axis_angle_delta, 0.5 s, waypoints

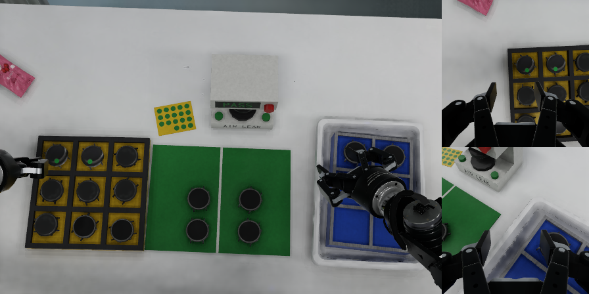R 436 -198 104, 56 40 -72, 58 -82 -1, 64. L 390 383 126, 37 0 -93, 0 -100 0, 57. Camera 155 0 1101, 28 2 -96, 7 -100 0

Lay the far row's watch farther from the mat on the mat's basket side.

right position: 3.2 -11.7 -0.1; rotation: 0.12 -0.26 -0.96 4.7; gripper: 6.4
left position: 0.0 0.0 0.0; rotation: -0.51 0.72 -0.48 0.4; gripper: 5.7
